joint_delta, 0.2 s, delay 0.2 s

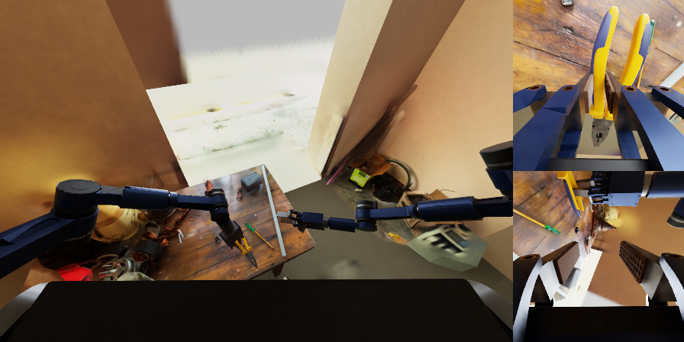R joints -49 55 -71 39 -37 -82, 408 -108 265, 30 90 -32, -8 35 93, 54. L joints 31 87 -59 114 -49 63, 348 92 118, 8 -10 -99, 68 -72 13, 15. Torso joints 387. Base. Camera 20 1 973, 69 0 -72, 0 -100 0

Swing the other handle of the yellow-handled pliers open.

R499492492500500499501 L543566631473484495485
